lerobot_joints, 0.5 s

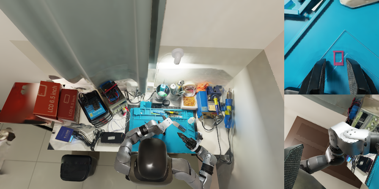R joints 19 -39 -33 -9 87 68 65, 168 -176 197, 52 82 25, 42 1 -91, 81. L joints -60 1 -49 18 -72 70 39, 257 -107 15, 30 -35 -89, -76 -65 0, 23. Camera 3 40 1096, 43 2 -90, 5 -100 0
{"right_j1.pos": 19.4, "right_j2.pos": -39.2, "right_j3.pos": -33.4, "right_j4.pos": -9.4, "right_j5.pos": 86.6, "right_j6.pos": 67.6, "right_j7.pos": 65.1, "right_grip.pos": 99, "left_j1.pos": -60.1, "left_j2.pos": 1.1, "left_j3.pos": -49.0, "left_j4.pos": 18.2, "left_j5.pos": -72.4, "left_j6.pos": 69.9, "left_j7.pos": 39.0, "left_grip.pos": 28}

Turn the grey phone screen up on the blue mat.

{"right_j1.pos": 19.4, "right_j2.pos": -39.2, "right_j3.pos": -33.4, "right_j4.pos": -9.4, "right_j5.pos": 86.6, "right_j6.pos": 67.6, "right_j7.pos": 65.1, "right_grip.pos": 100, "left_j1.pos": -56.0, "left_j2.pos": 12.2, "left_j3.pos": -38.0, "left_j4.pos": -0.5, "left_j5.pos": -86.3, "left_j6.pos": 82.9, "left_j7.pos": 45.3, "left_grip.pos": 62}
